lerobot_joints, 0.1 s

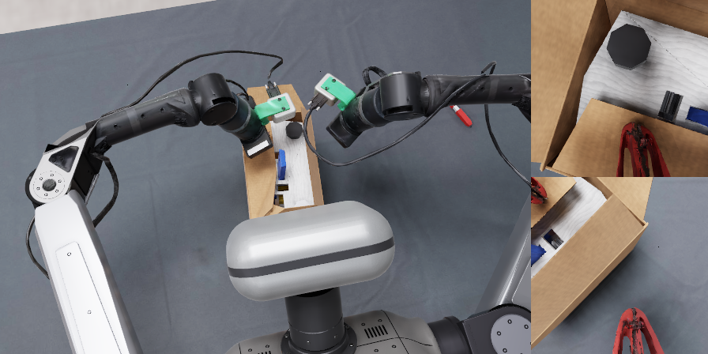R joints 46 134 -54 -14 -73 45, 441 -166 253, 32 25 -91, 62 -79 -1, 0. L joints -40 165 -85 2 65 1, 469 -28 210, 7 -40 -91, -99 -16 0, 0. Camera -26 80 1287, 36 -8 -93, -22 -98 0
{"right_j1.pos": 45.9, "right_j2.pos": 133.6, "right_j3.pos": -53.5, "right_j4.pos": -14.1, "right_j5.pos": -73.3, "right_j6.pos": 45.5, "right_grip.pos": 0, "left_j1.pos": -40.0, "left_j2.pos": 165.4, "left_j3.pos": -85.2, "left_j4.pos": 1.9, "left_j5.pos": 65.2, "left_j6.pos": 0.8, "left_grip.pos": 0}

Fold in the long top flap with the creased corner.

{"right_j1.pos": 45.9, "right_j2.pos": 133.6, "right_j3.pos": -53.5, "right_j4.pos": -14.1, "right_j5.pos": -73.3, "right_j6.pos": 45.5, "right_grip.pos": 0, "left_j1.pos": -39.8, "left_j2.pos": 165.5, "left_j3.pos": -85.5, "left_j4.pos": 1.6, "left_j5.pos": 65.2, "left_j6.pos": 1.3, "left_grip.pos": 0}
